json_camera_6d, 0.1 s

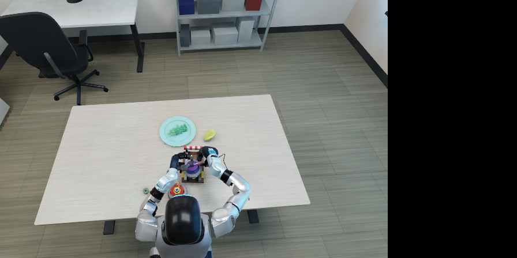R 39 186 1176, -68 60 42, -27 -74 61, 13, tips -53 71 112, -48 90 118, -62 49 36. L -10 167 1125, 96 -8 25, -22 -78 59, 11, tips 0 73 121, 0 92 128, 42 42 54. Camera 1215, -1 -56 -83
{"right": {"position": [0.039, 0.186, 1.176], "rotation": [-0.677, -0.303, -0.671, -0.272, -0.744, 0.611], "gripper": 0.013, "thumb": [-0.053, 0.071, 0.112], "index": [-0.048, 0.090, 0.118], "middle": [-0.062, 0.049, 0.036]}, "left": {"position": [-0.010, 0.167, 1.125], "rotation": [-0.151, 0.620, 0.770, -0.216, -0.781, 0.587], "gripper": 0.011, "thumb": [0.000, 0.073, 0.121], "index": [0.000, 0.092, 0.128], "middle": [0.042, 0.042, 0.054]}}

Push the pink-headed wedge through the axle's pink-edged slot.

{"right": {"position": [0.032, 0.187, 1.175], "rotation": [-0.671, -0.291, -0.682, -0.287, -0.746, 0.601], "gripper": 0.000, "thumb": [-0.053, 0.071, 0.112], "index": [-0.048, 0.090, 0.118], "middle": [-0.062, 0.049, 0.036]}, "left": {"position": [-0.010, 0.167, 1.125], "rotation": [-0.151, 0.620, 0.770, -0.216, -0.781, 0.587], "gripper": 0.000, "thumb": [0.000, 0.073, 0.121], "index": [0.000, 0.092, 0.128], "middle": [0.042, 0.042, 0.054]}}
